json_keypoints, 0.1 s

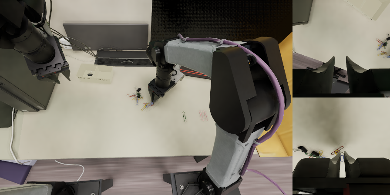R 325 -87 33, -6 -5 -100, -78 -62 7, 8. L 320 215 213, 36 15 -92, 38 -93 -1, 27. Camera 57 -5 544, 48 -8 -87, -7 -100 5
{"right": {"points": [332.5, -81.5, 152.4, 336.5, -78.5, 31.7, 314.5, -95.9, 33.8]}, "left": {"points": [277.8, 196.6, 323.6, 329.3, 193.5, 212.8, 311.7, 236.8, 213.2]}}

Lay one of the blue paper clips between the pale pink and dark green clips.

{"right": {"points": [326.2, -103.8, 191.9, 334.5, -100.4, 71.7, 319.9, -117.6, 72.3]}, "left": {"points": [277.9, 196.7, 323.7, 329.3, 194.0, 212.9, 312.1, 236.4, 213.3]}}
